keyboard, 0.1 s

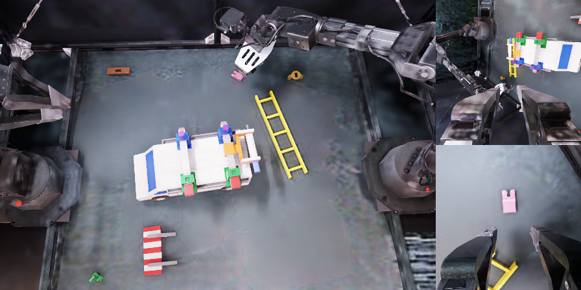R 90 751 498, -22 96 16, 58 -1 81, 36. L -210 383 187, 72 69 3, -68 72 -15, 22. Camera 822, 1 94 34, 100 -1 0

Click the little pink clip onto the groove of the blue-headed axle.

R> f3 L> x1
